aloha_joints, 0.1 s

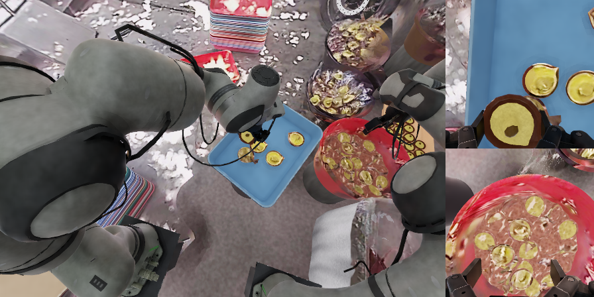R joints -22 41 6 -85 -5 125 -51, 678 -471 571, -1 0 -100, 58 -82 0, 88. L joints -15 14 -13 -128 9 143 -21, 487 0 584, 4 1 -100, -26 -97 -2, 66. Camera 118 -19 1309, 37 12 -92, 31 -95 0
[-0.266, 0.247, -0.234, -2.232, 0.158, 2.491, -0.371, 0.75, -0.382, 0.713, 0.104, -1.488, -0.082, 2.173, -0.886, 0.99]

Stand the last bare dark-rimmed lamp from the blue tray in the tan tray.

[-0.265, 0.247, -0.238, -2.232, 0.151, 2.491, -0.366, 0.30, -0.382, 0.713, 0.105, -1.487, -0.081, 2.172, -0.886, 1.00]
